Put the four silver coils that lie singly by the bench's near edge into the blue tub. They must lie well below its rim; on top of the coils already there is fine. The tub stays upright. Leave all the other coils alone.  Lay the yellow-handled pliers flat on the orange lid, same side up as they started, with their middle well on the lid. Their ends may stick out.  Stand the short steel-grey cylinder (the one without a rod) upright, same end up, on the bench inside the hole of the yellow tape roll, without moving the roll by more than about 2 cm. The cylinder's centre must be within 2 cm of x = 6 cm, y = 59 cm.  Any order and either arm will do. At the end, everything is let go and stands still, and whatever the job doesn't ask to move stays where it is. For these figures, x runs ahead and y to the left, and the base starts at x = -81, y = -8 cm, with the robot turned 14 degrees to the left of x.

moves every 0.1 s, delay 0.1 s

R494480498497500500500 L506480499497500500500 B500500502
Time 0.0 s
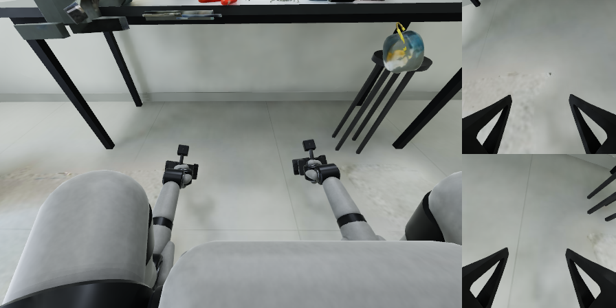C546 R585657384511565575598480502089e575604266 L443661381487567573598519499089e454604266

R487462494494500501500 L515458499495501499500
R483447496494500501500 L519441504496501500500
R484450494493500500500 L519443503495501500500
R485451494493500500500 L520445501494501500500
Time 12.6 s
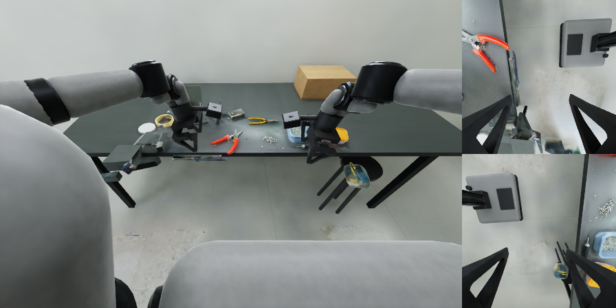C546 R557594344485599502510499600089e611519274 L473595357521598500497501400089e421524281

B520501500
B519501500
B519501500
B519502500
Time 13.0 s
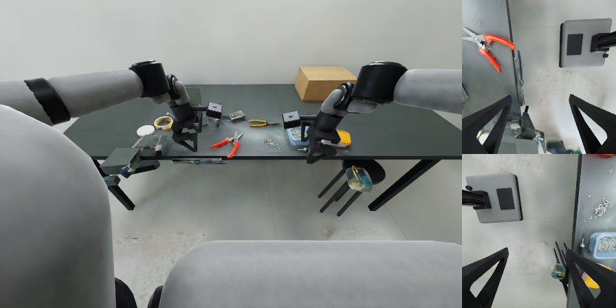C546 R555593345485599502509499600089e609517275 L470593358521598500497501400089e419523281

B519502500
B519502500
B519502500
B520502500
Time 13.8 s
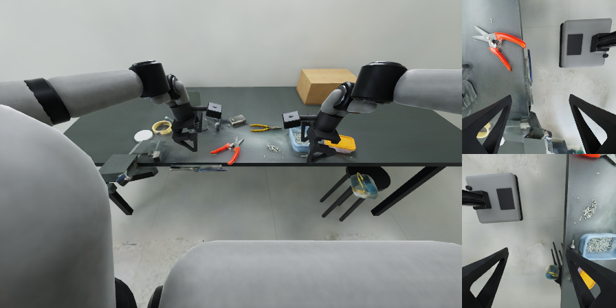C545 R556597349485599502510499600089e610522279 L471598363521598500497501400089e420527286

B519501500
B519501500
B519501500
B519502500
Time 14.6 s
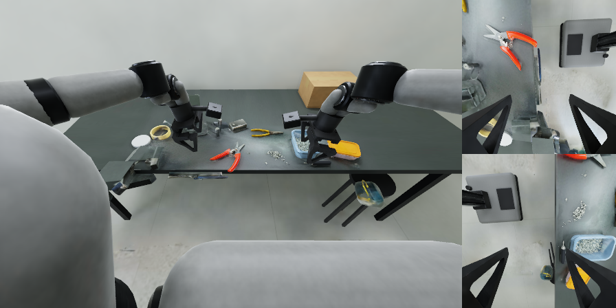C546 R559598344485599502508499600089e613523274 L474598356521598500498501400089e423528279

B520502500
B520502500
B519502500
B519502500
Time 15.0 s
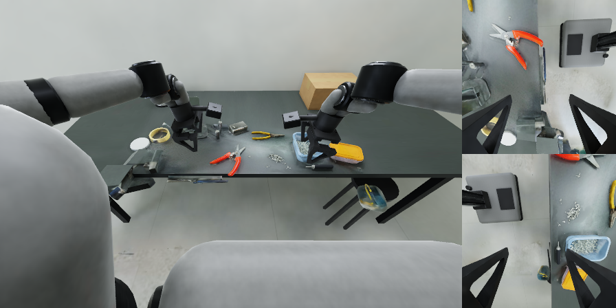C547 R555598344485599502509499600089e609522274 L470598357521598500497501400089e419528280

B519501500
B519501500
B519501500
B520502500
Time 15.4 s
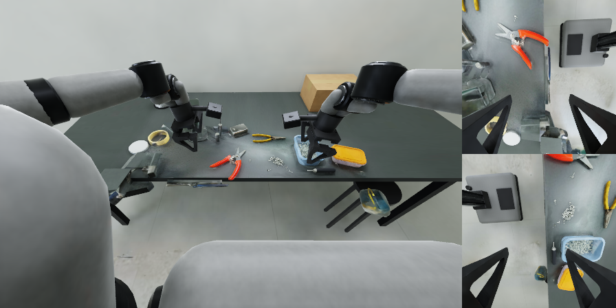C547 R555596345485599502507499600089e610521276 L470597356521598500500501400089e420526278

B520502500
B520502500
B520502500
B519502500
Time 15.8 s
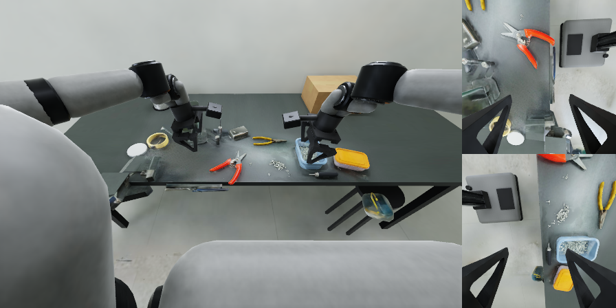C547 R557596344485599502510499600089e611520274 L473596357521598500497501400089e421526281

B519502500
B519502500
B519502500
B519502500
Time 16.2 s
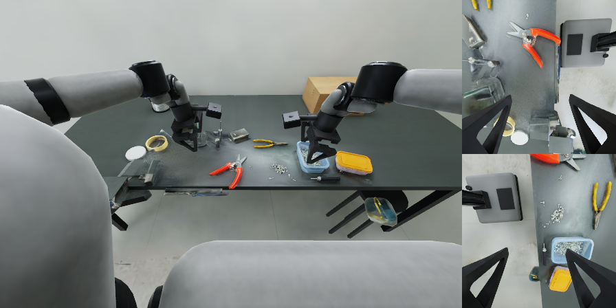C547 R554600344485599502508499600089e609524275 L469600356521598500498501400089e419530279

B519501500
B519501500
B520501500
B520502500
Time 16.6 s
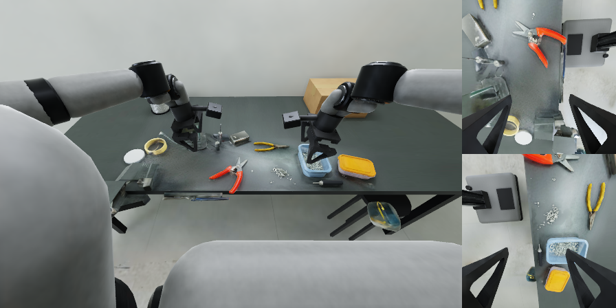C547 R552596347485599502508499600089e607520278 L467596359521598500498501400089e417526282

B520502500
B520502500
B519502500
B519502500
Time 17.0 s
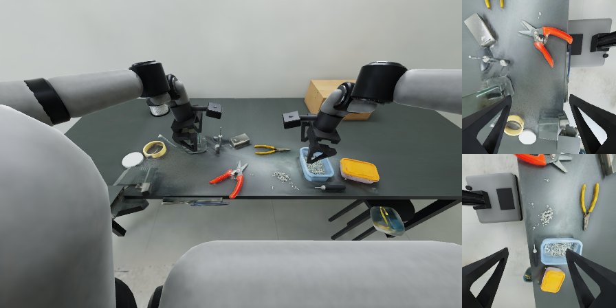C547 R558597345485599502509499600089e612522275 L473598358521598500497501400089e422527281

B519502500
B519502500
B519502500
B520502500
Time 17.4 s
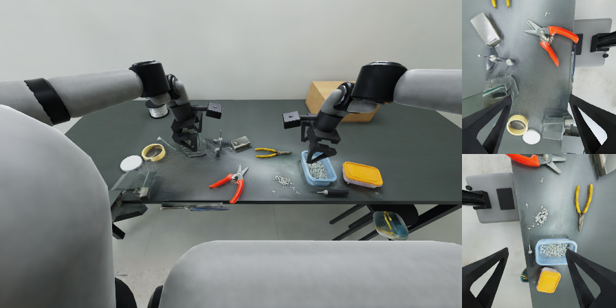C546 R554595343485599502509499600089e608520273 L469595356521598500497501400089e418525279

B520501500
B520501500
B519501500
B519502500
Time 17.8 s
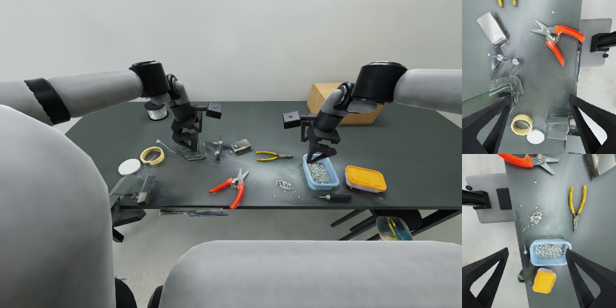C546 R553596342485599502509499600089e607520273 L468596355521598500498501400089e417526278

B519502500
B519502500
B520502500
B520502500
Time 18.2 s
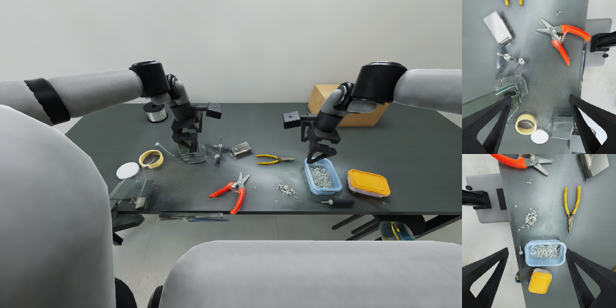C547 R560599346485599502510499600089e614523276 L476599360521598500497501400089e424529283

B520502500
B519502500
B519502500
B519502500
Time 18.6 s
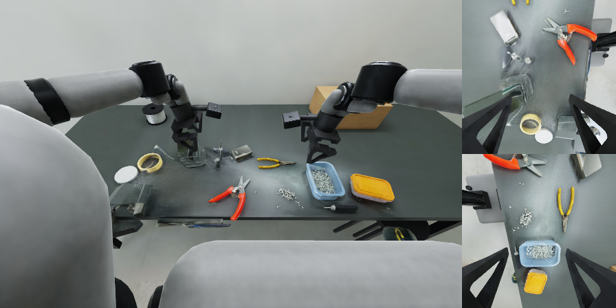C546 R557595345485599502509499600089e611520275 L472596359521598500497501400089e421525282

B514501500
B510501500
B505501500
hold
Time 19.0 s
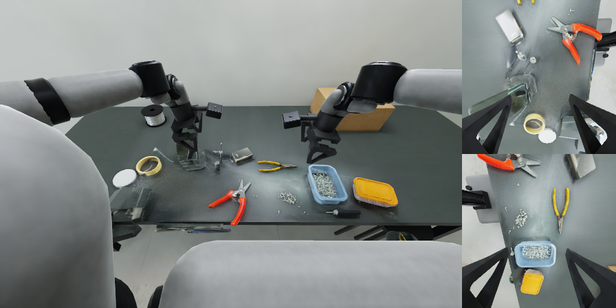C546 R555596345485599502509499600089e609521275 L470597358521598500498501400089e419526281

hold
hold
L503505500500493499460
L506511500501485498460
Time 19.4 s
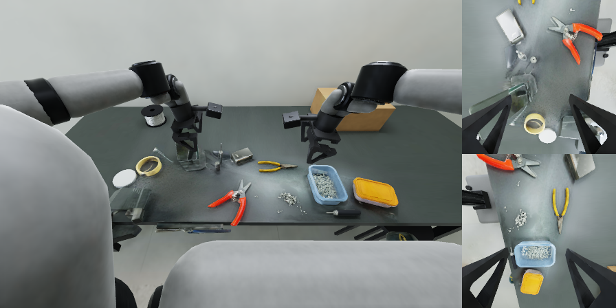C546 R555596345485599502509499600089e609521275 L469597358521598501499501400082e419527281

L509515499501482497461
L513518497500483496481
L512517498500482496500
L511515499501482496500
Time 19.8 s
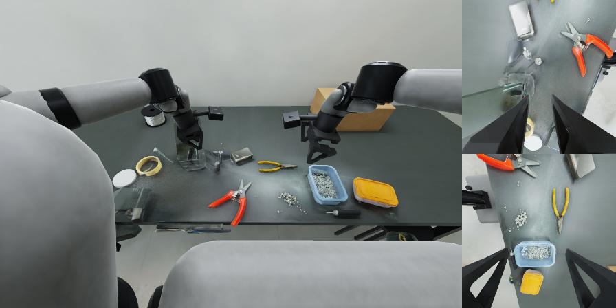C546 R555596345485599502509499600089e609521275 L471602358522597508524503403035e419531282

L511517498500483496500
L511518497500483496500
L511518497500482496500
L511518496500482496500
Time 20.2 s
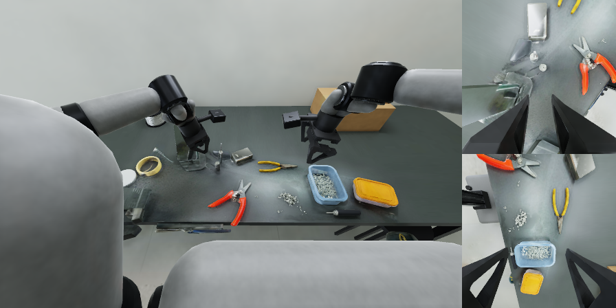C546 R555596345485599502509499600089e609521275 L474607359523596517548504412035e420540284

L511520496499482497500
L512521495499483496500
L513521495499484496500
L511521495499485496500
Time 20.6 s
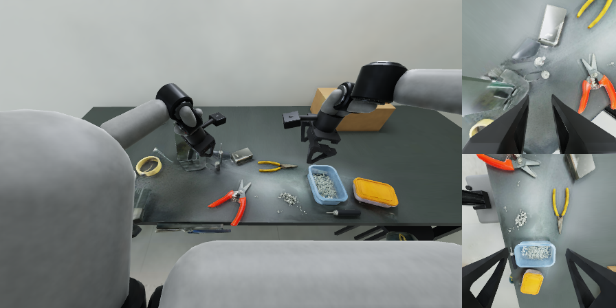C546 R555596345485599502509499600089e609521275 L476613360521595525569504428035e422556285

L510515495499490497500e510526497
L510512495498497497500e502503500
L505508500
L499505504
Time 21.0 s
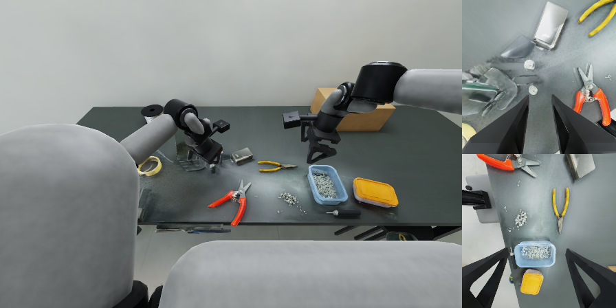C546 R555596345485599502509499600089e609521275 L481619358522594526576499435035e426568285

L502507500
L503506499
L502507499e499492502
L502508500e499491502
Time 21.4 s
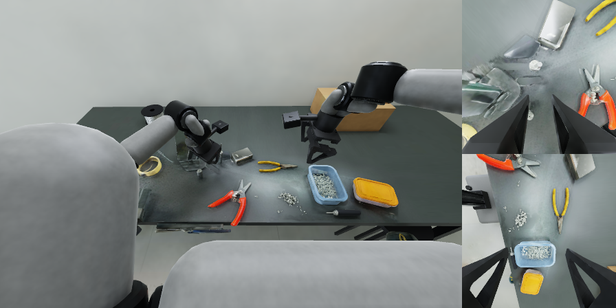C546 R555596345485599502509499600089e609521275 L481621359521594526577500436035e426567285

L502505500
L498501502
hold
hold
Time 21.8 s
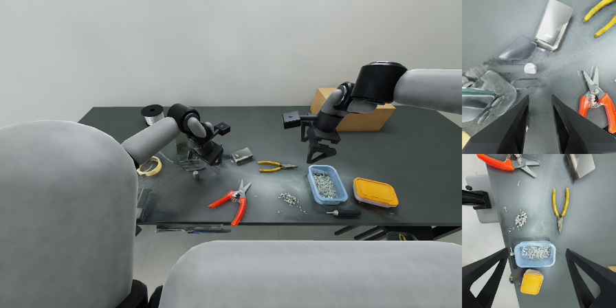C546 R555596345485599502509499600089e609521275 L482623359522594525576499435035e426566286

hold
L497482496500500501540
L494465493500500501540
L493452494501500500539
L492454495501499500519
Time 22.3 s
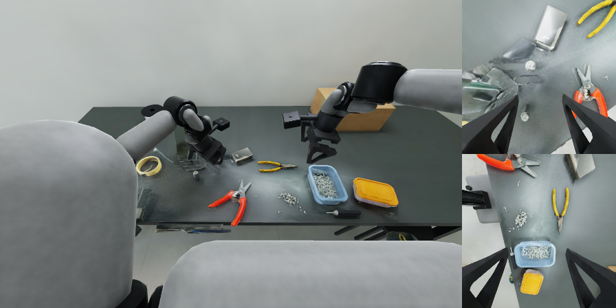C546 R555596345485599502509499600089e609521275 L481615357522594525576499436074e425563286

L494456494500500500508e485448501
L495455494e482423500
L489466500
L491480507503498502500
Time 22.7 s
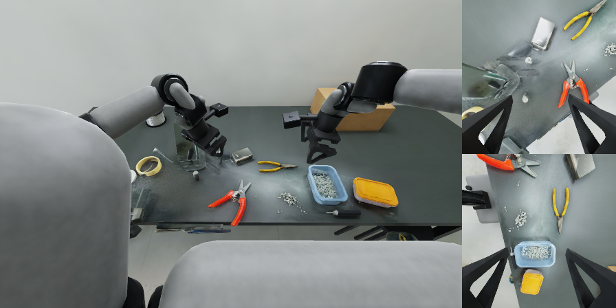C546 R555596345485599502509499600089e609521275 L479599355522594525576499435086e420548286

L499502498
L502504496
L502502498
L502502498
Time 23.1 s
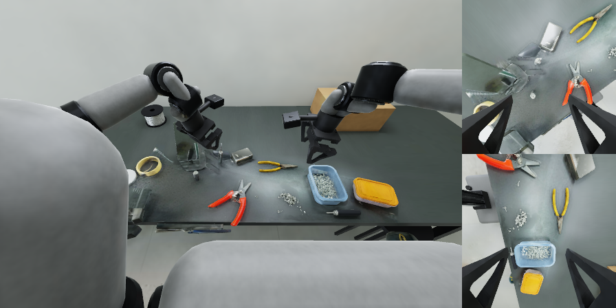C546 R555596345485599502509499600089e609521275 L477596356520594527577502436086e419544285

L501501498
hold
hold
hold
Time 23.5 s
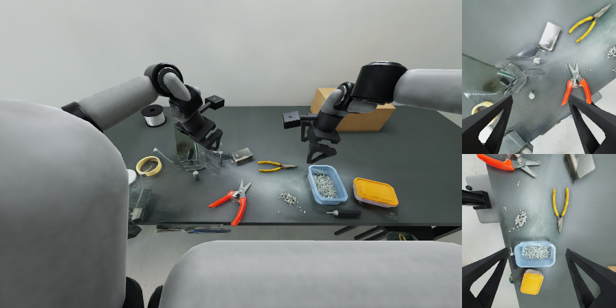C546 R555596345485599502509499600089e609521275 L478596355521594526577501436086e420544285

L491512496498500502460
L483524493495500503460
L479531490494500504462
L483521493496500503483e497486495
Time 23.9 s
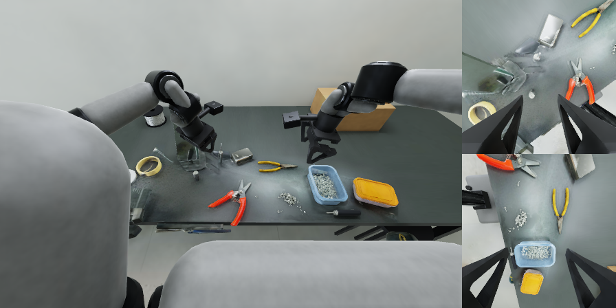C546 R555596345485599502509499600089e609521275 L475602354519595524577500436046e419545285

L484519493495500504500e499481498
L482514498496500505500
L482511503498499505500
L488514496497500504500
